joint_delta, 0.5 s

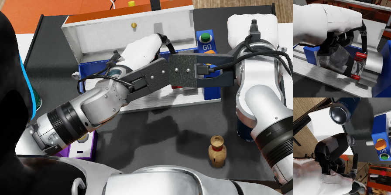R joints -18 -62 11 -21 -33 29 33, 367 -218 175, 30 12 -95, 95 0 30, 25, tips 11 84 183, 0 124 182, -11 83 117, -28 85 117, -46 87 119. L joints -50 -1 -45 24 20 48 9, 408 -98 100, 32 -55 -77, -95 -14 -29, 27, tips 6 -81 184, -4 -126 180, -16 -83 118, -33 -83 117, -51 -87 118. Camera -117 -199 740, 55 19 -81, 11 -98 -16

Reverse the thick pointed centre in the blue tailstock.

R504503504494494504496507t500500500i500500500m500500500 L664650592191454482453507t500500500i500500500r500500500
